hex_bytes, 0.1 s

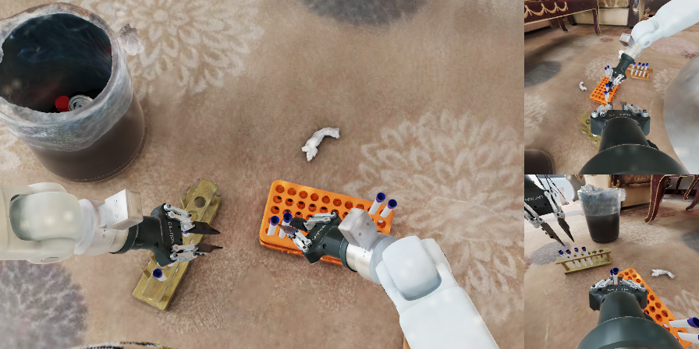R 39 1112 362, -61 66 44, 63 6 78, 12. L -75 1009 302, 69 71 13, 17 1 -98, 25. Camera 1212, 0 92 38, 100 0 0

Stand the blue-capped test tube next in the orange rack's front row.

7D77FA8327F17C67E8FFF800800800800800800BEA
